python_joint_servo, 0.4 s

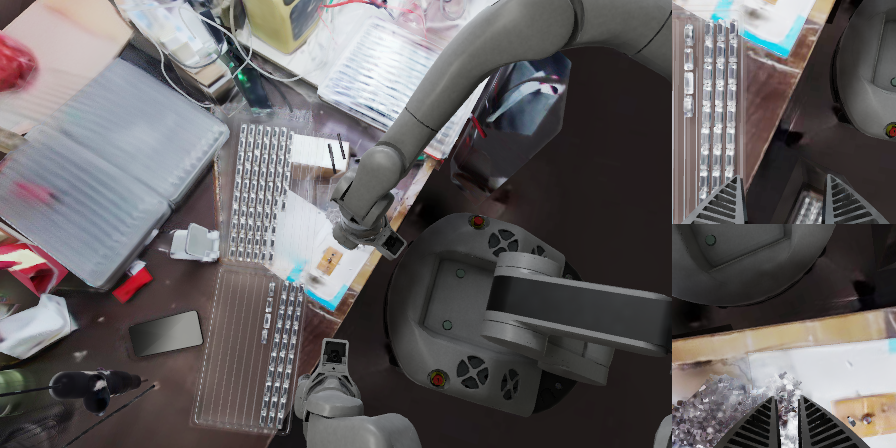R joints 47 -11 -127 -83 11 2 56, 472 -3 44, 0 -1 -100, 37 93 -1, 15. L joints -78 69 140 -121 -36 50 -50, 449 298 171, 7 -7 -99, -98 -19 -6, 59. Camera 448 220 1153, 7 -21 -97, -96 -29 0
right.servo_j([0.823, -0.197, -2.224, -1.453, 0.196, 0.043, 0.977])
right.gripper.move(0.015)
left.servo_j([-1.360, 1.204, 2.452, -2.116, -0.629, 0.866, -0.876])
left.gripper.move(0.059)

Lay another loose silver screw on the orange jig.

right.servo_j([0.822, -0.204, -2.236, -1.462, 0.167, 0.079, 0.959])
right.gripper.move(0.016)
left.gripper.move(0.060)
